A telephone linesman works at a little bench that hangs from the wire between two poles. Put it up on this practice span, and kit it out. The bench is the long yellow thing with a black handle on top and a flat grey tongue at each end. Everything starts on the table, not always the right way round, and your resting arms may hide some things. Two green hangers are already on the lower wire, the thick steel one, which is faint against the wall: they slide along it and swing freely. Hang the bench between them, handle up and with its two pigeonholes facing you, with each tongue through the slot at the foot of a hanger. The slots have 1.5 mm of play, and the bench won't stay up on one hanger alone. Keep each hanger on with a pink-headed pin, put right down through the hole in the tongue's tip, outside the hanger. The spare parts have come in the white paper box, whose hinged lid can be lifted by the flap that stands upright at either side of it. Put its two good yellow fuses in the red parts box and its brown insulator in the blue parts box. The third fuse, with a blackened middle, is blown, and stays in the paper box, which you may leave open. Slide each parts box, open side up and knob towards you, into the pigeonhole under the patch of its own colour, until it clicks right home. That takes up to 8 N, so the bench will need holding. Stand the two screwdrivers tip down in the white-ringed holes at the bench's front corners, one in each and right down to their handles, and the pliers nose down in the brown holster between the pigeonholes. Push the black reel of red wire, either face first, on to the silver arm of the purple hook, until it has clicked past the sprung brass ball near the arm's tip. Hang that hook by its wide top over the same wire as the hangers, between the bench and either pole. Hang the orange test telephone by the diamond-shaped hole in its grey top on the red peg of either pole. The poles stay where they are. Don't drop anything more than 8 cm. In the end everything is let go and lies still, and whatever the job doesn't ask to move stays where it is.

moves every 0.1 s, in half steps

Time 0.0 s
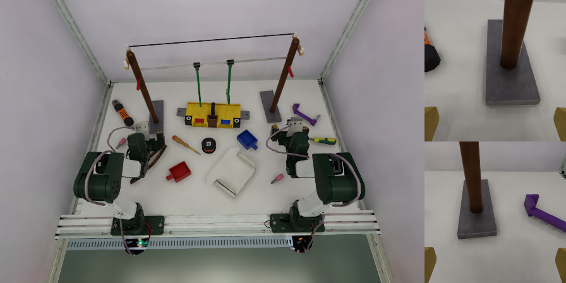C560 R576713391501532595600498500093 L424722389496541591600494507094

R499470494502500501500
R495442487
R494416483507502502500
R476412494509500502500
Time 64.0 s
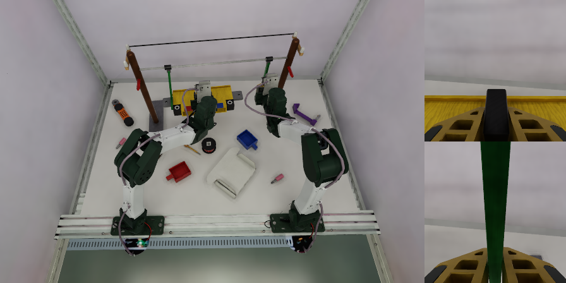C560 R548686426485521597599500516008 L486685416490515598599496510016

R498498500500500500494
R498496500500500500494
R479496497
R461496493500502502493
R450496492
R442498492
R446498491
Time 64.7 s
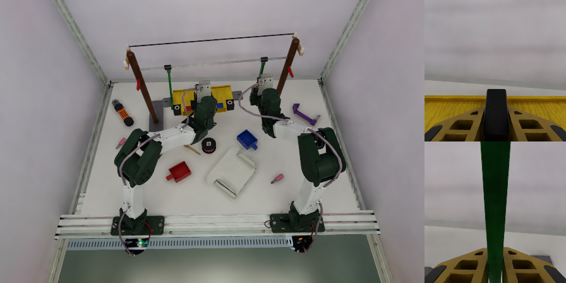C560 R543686425485521597599501515008 L486685416490515598599496510016

R450498490
R465498492
R467498492
R469500491
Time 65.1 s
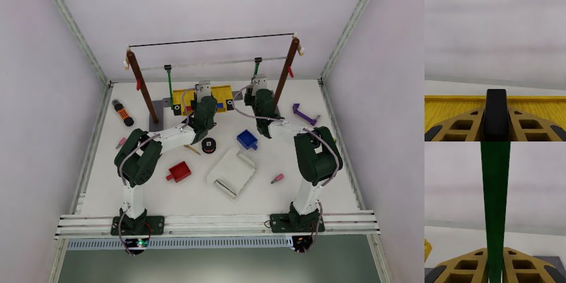C560 R537686425485520597599501515008 L486685416490515598599496510016

R467500492
R473498490
R475500492
R476500494
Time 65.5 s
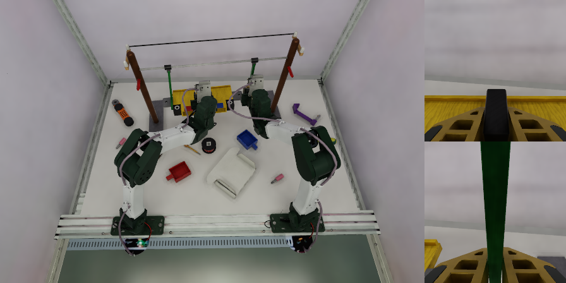C560 R534686424485520597599501515008 L486685416490515598599496510016

R473500492
R471500493
R478500495500500498493
R484500494
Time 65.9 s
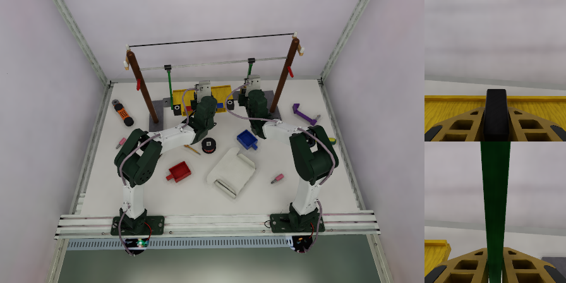C560 R531686424485520597599501515008 L486685416490515598599496510016

R488500495
R490500494
R490500494
R490500494
R490500494
R490500494
R490500494
R491500496
R495500497
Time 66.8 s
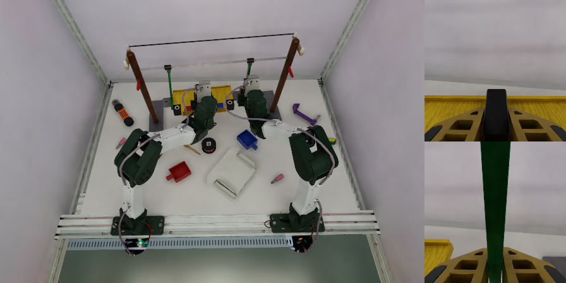C560 R530686424485520597599501515008 L486685416490515598599496510016

R495500497
R497500497
R497500497
R497500497
R497500497
R497500497
R491500496
R484500496
R480500495
R478500495
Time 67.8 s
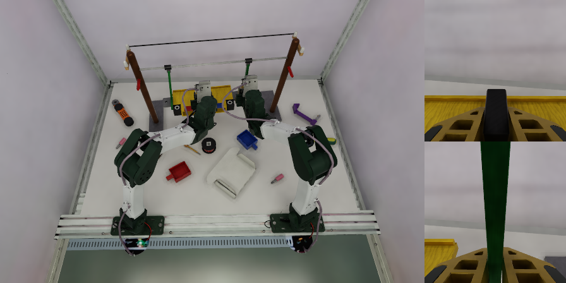C560 R528686424485520597599500515008 L486685416490515598599496510016

R478500495
R478500495
R472500497
R468500496
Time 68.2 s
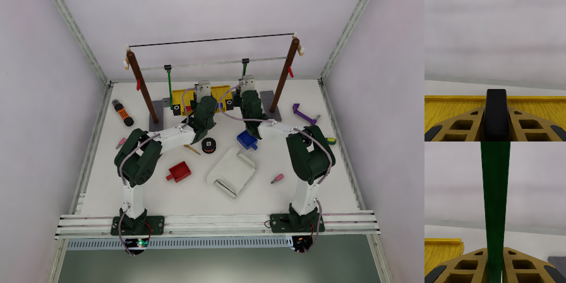C560 R525686423486520597599500515008 L486685417490515598599497511016

R466500494 L504500499
R470500495 L504498499
R474500496
R476500496
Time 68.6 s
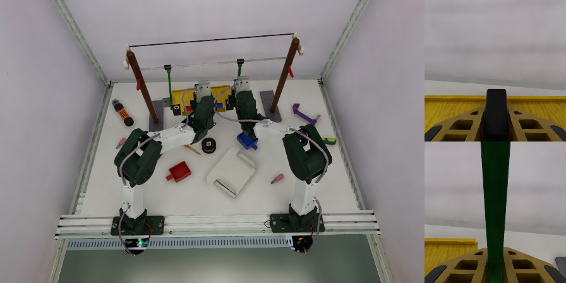C560 R521686423486520597599499515008 L486685417490515598599497511016

R478500495
R478500495
R481500497
R485500498
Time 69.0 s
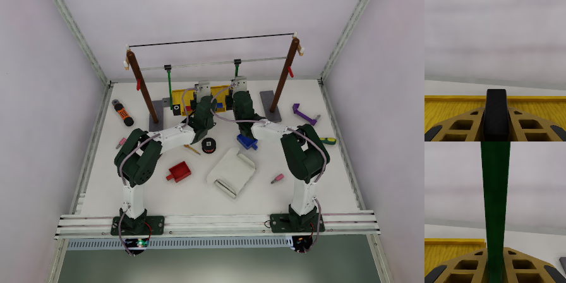C560 R518686423486520597599499515008 L486685417490515598599497511016

R491500498
R493500498
R493500498
R495500497
R495500497
R495500497
R495500497
R495500497
R496500499498500500523 L502516500
R496500499498500500523 L502534500
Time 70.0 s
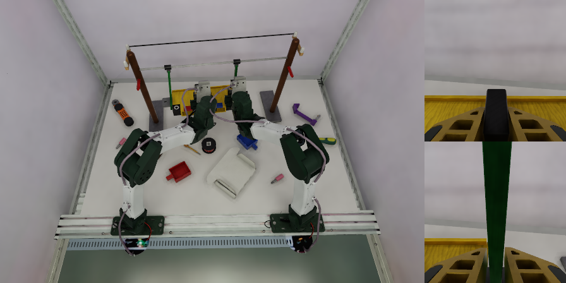C560 R517686422486520597599500514020 L486685417490515598599497511016

R501494473500498502518 L500532500
R513490453502498501500 L500532500
R521488445 L497532497
R522478443 L497532497
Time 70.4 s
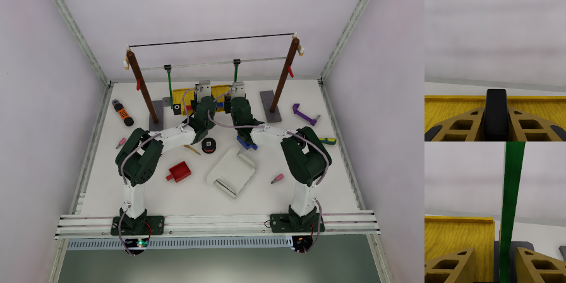C560 R517688416486522596599498515029 L486685417490513599599497511016

R521468451506500507500 L497532495
R518476456506500507500 L499532494
R517484463 L499532494
R514488474 L497532497
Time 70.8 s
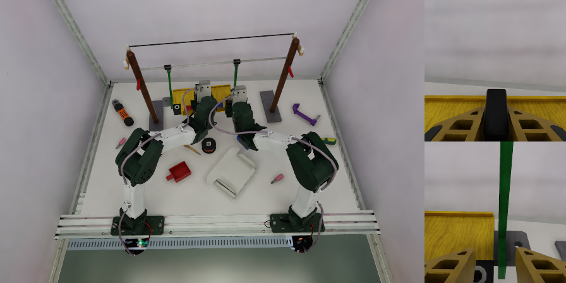C560 R518687411486521597599499515029 L486685417490513599599497511016

R513488478 L497532497
R511484479503500503500 L497532497
R510484475 L497532495
R510484473 L497532495
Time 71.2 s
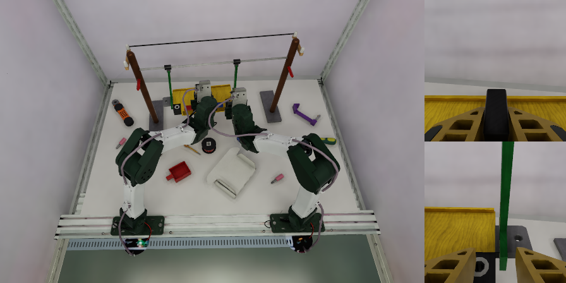C560 R518687408486521597599499514029 L486685417490513599599497511016

R510488473 L497532495
R512492476 L497532495
R512490482 L497532495
R514488488 L497530495
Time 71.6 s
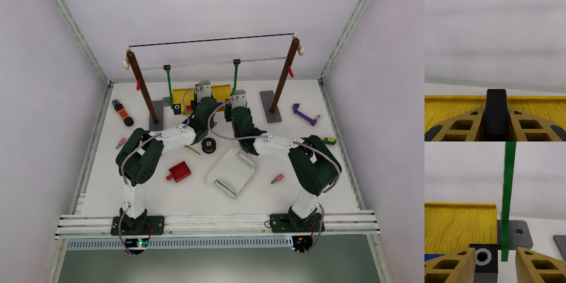C560 R517687406486522597599498514029 L486685417490512599599497510016

R514486490 L497530495495498497490
R512486491 L497528497493498498490
R512486491 L497530497493498498490
R512486491 L497530497493498498490
R512486491 L497530497493498498490
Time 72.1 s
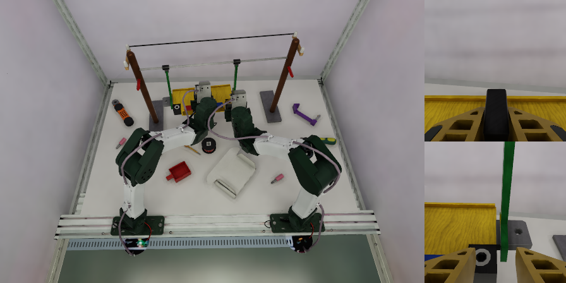C560 R518687406487521597599498514029 L486685417490512599599496510016

R512486491 L497530497493498498490
R509486494 L497530497493498498490
R506492499 L497528497493498498490
L497528497493498498490
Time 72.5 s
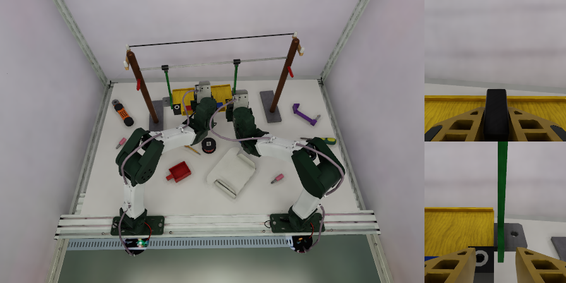C560 R519685405486520597599500514029 L486685417490512599599496510016

R500504500 L497528497493498498490
R498504499 L497528497493498498490
R498504499 L497528497493498498490
R500504500 L497528497493498498490
R500504500 L499528496494500500490
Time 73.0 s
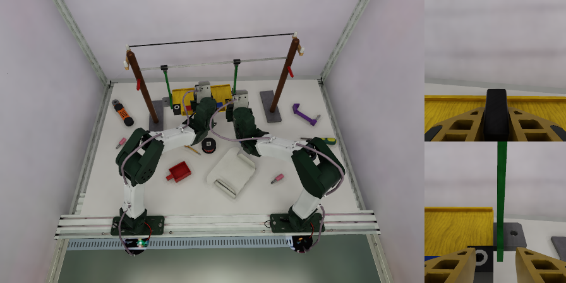C560 R519685405486520597599500514029 L486685417490511599599496511016

L500526498494500500490
L500526498494500500490
L500526498492500500490
L500526498492500500490
L500526498492500500490
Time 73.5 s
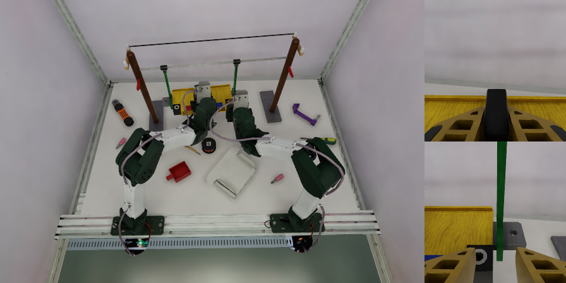C560 R519685405487520597599499514029 L486685417490511599599496511016

L500526498494500500490
L500526498492500500490
L500526498492500500490
R516516481486506503500 L520514499494502500490
R536532462472516505500 L541500500496502499490
R534532462472516503500 L542500502
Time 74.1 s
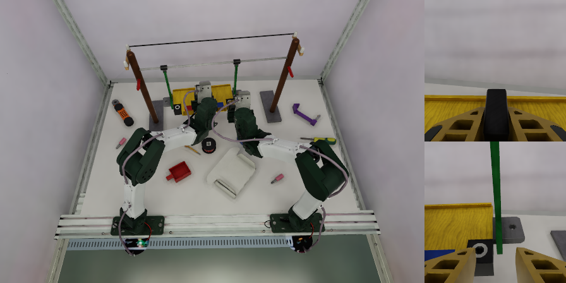C560 R521685402487523597599504512029 L487685417489511599599496511016

R543536458467522506500 L546500501
R547544451461528508500 L546500501496504501490
R555546441455532509500 L548498502494504501490
R560538437455534511500 L554498501495504503490
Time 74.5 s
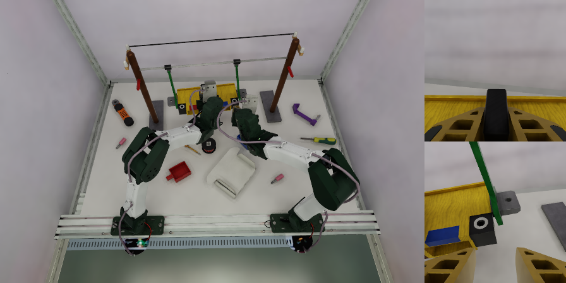C560 R526688396493537593599514502029 L492685418489511599599495512016

R562540437453534512500 L556496500497504503490
R564544434452532512500 L556490500
R569548431449534511505 L548494500
R574550427447536509505 L539496500499502502490
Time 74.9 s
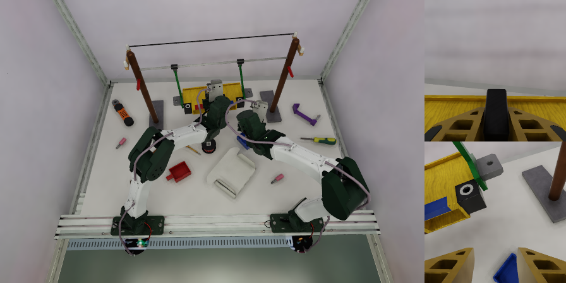C560 R534692387500554584596523485033 L498685419489511599599495512016

R569548424447534509500 L529496499
R571548422447532509500 L524496498
R569548416447532509500 L520496499
R566546413445530512500 L520496497
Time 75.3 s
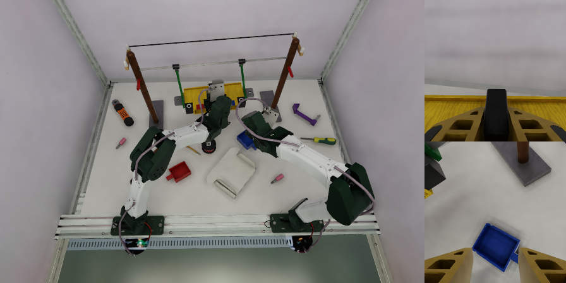C560 R543698378506571570590527465034 L499685419489511599599495512016

R564542411445530512500 L518496497
R564538411445530512500 L518496497
R561544408447528509500 L518496497
R558548405446524506500 L518496497
